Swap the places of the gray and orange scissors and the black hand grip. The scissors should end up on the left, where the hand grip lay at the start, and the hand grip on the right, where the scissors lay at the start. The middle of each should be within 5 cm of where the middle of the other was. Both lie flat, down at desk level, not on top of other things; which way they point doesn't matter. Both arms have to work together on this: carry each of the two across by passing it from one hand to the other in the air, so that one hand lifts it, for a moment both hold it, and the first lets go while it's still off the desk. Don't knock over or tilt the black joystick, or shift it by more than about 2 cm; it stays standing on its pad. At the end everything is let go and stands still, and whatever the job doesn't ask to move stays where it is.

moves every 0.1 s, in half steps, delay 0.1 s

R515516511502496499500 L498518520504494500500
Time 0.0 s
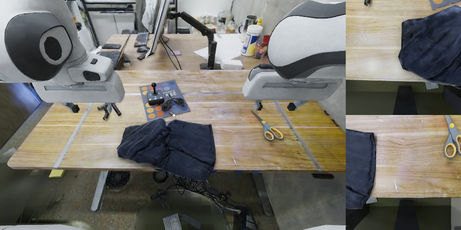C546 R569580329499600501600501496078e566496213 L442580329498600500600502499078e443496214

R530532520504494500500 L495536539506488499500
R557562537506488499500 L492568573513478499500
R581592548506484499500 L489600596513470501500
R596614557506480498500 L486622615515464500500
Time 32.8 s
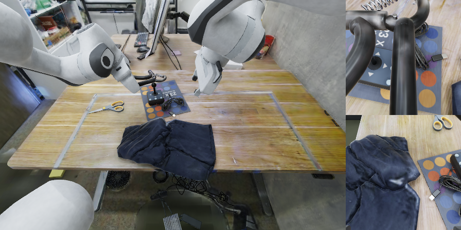C546 R519592371458591501502500600077e562492266 L460612398537591517541500409021e407513292

L617506367497544503490
L612506371497542503490
L610508375499540503490
L590508390499534503490
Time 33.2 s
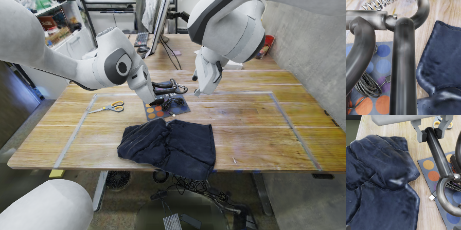C546 R519592371458591501502500600077e562492266 L481612383540591508518500402021e410509290

L570510405500530504490
L548510425498522505490
L535510439498518505490
L518510455498510505490
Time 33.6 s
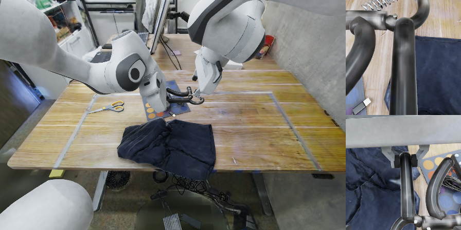C546 R519592371458591501502500600077e562492266 L494612371542591501502501400021e412508290

L505508465498506505490
L497508473498502505490
L492508475498500505490
L492508475498500505490
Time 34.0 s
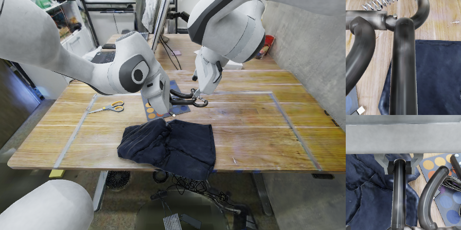C546 R519592371458591501502500600077e562492266 L496612369542591500499501400021e413508290

L492508475498500505490
L492508475498500505490
L492508475498500505490
L492508475498500505490
L493508479
L494504485
L494500492
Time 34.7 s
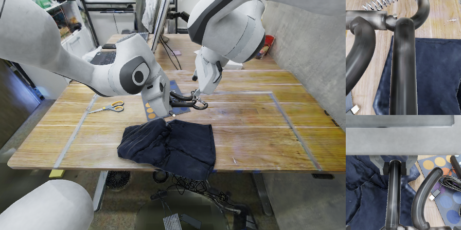C546 R519592371458591501502500600077e562492266 L496613367540592499498500400021e414507289

L497498497
hold
hold
hold
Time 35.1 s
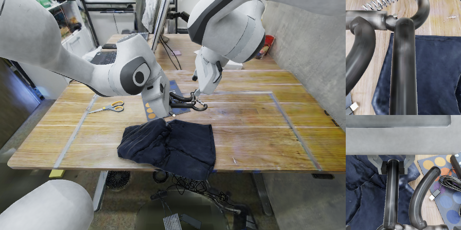C546 R519592371458591501502500600077e562492266 L496613367539592499498500400021e416505288

hold
R491522499
R480544500
R467574499
R455600502
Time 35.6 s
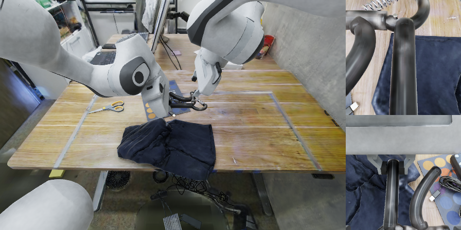C546 R518593371457590502502499600077e562492267 L495613367539592499499500400021e416505288

R455608506
R459604511
R467588514
R474570515
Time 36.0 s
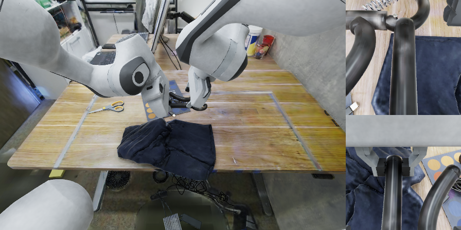C546 R512607369458591501502499600077e559495273 L495613366539592499499500400021e416505288

R477552517
R478542516
R481530517
R483524516
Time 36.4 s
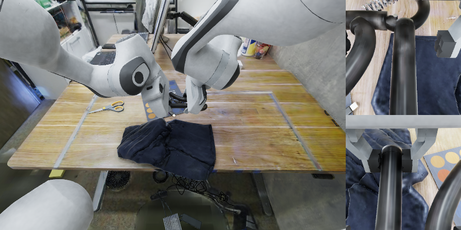C546 R511611369458591502502499600077e557496277 L495613366539592499499500400021e416505288

R485522515
R487522514
R487522514
R488520514
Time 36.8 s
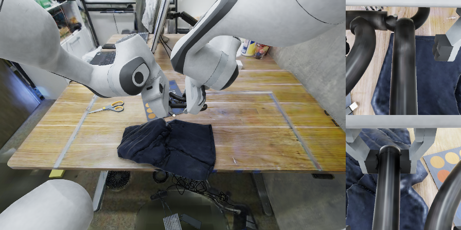C546 R510612370458591501502499600077e557497278 L495613366539592499499500400021e416505288

R490516513
R491512510
R493510509
R495508509
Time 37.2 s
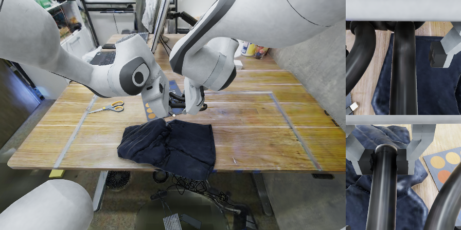C546 R509613370458591501502500600077e557498280 L495613366540592500499500400021e416505288

R496506506
R496506506
R498506505
R498506505
R498506505
R498506505
R498506505
R498506505
R498504505
R497502503
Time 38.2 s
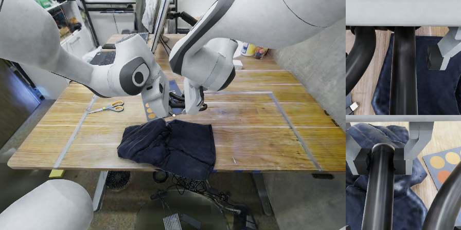C546 R509614371458591501502500600077e556498280 L495613366540592500499500400021e416505288

hold
hold
hold
hold
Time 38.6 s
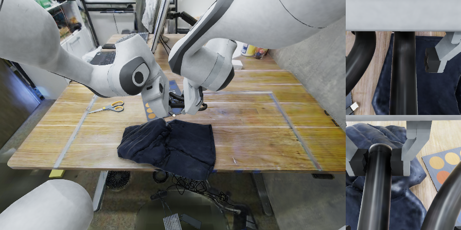C546 R508614371458591501501500600077e556498281 L495613367540592500499500400021e416505288

hold
R502498499500500500460
R502498499500500500460
R501498497498500501460
R500500496498500501460
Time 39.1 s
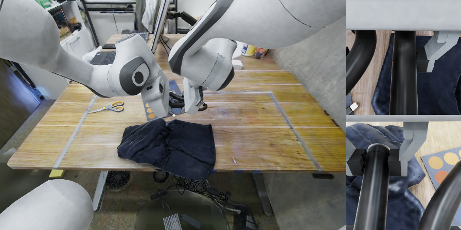C546 R509614372458591501502499600062e556498281 L495613366539592499499500400021e416505288

R500500496498500501460
R500500496
R500500496
R500500496
R500500496
R500500496
R500500496
R500500496 L500500500500500500531
R500500496 L500500500500500500531
R501498497 L500498500500500500528
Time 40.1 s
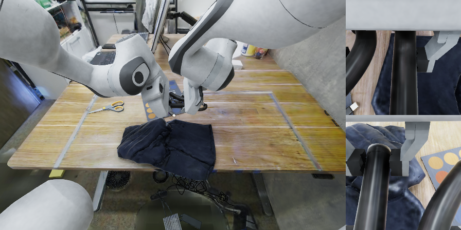C546 R508614371458591501502500600062e556498281 L495613367539592500499500400033e416505288

R504498498 L499500498500500500506
R504498500 L489478496
R504496500 L480456493
R503496503 L465426493
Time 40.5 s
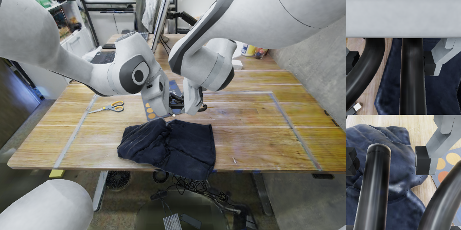C546 R508615371457590500502501600062e556498281 L496611367540592500499501400048e415505286

R503496503 L447406492
R525498502 L442410492
R547498504 L444424491499502507500
R593500504 L456446488499502507500
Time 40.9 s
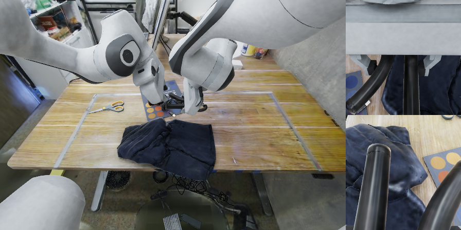C546 R510615371457590500502501600062e557498281 L490595368542591501500501400048e410502277

R630500503 L466462486499502507500
R664498502 L478482485498502505500
R679494497 L486496487
R685490495 L488506488
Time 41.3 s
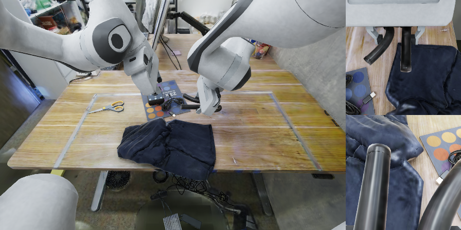C546 R531618373457590499502501600062e562498282 L487589368541591501500502400048e409501273

R683486491 L490508487
R680484488 L490508487
R680484488 L490508487
R680484488502496495490 L491508489
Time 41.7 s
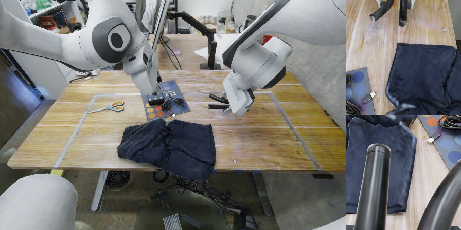C546 R555620373456590501503501600062e568498283 L487589368541591501500501400048e409501272

R680486495500496496490 L491508489
R678498500500496496490 L492508491
R678516504500496496490 L492508491
R660562508498496494490 L492506491
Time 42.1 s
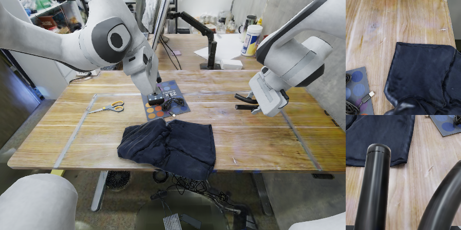C546 R586619371456590503504499600062e576500284 L487589368540591500499501400048e409501272

R644604510498494494490 L492506491
R601634511496494495490 L492506491
R567646515496494495490 L492508491
R536628519498496494490 L492508492
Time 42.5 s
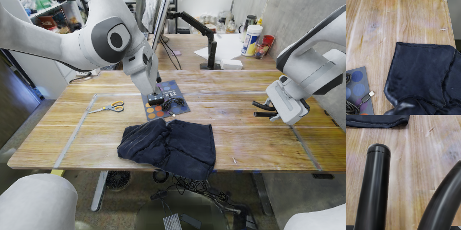C546 R603634370456590501502500600062e583507293 L486589368540592500499500400049e408501272

R518604523 L494508492
R510572524 L495508493
R509548522 L495508493
R514528518 L495508493
